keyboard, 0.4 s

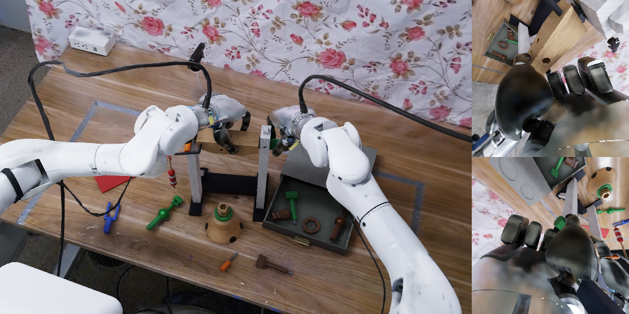R 92 1013 724, -25 97 0, -2 0 -100, 28, tips 1 -152 238, 2 -190 240, 9 -149 145, 31 -152 138, 49 -153 126. L 4 1012 733, 20 98 -4, 27 -1 96, 41, tips -35 147 228, -35 200 226, -17 159 128, 3 162 122, 21 171 111. Camera 1311, 0 83 56, 100 0 0

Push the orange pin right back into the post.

R> d9 r30 s5 z13 thumb -2 5 2 index -2 -6 1 L> x14
